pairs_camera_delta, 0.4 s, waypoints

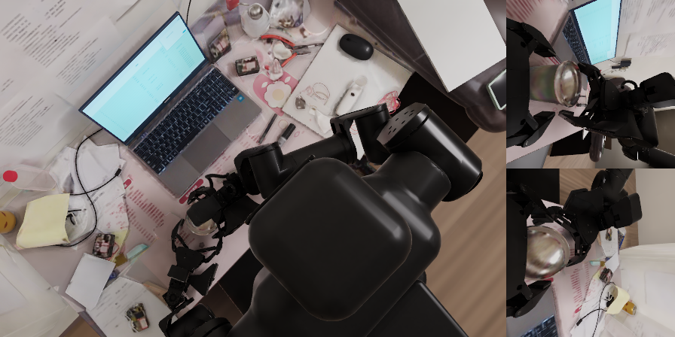R -144 144 1128, -57 51 65, -60 -80 10, 105. L -137 146 1154, 32 -92 25, 95 32 -4, 105. Camera 1217, 0 -11 -99

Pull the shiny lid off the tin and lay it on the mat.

R: position x=-2 y=+0 z=+2 rotation rx=+0.4 ry=+0.0 rz=+0.0 grip=-23 | L: position x=+0 y=-2 z=+0 rotation rx=+0.0 ry=-0.1 rz=-0.1 grip=-34
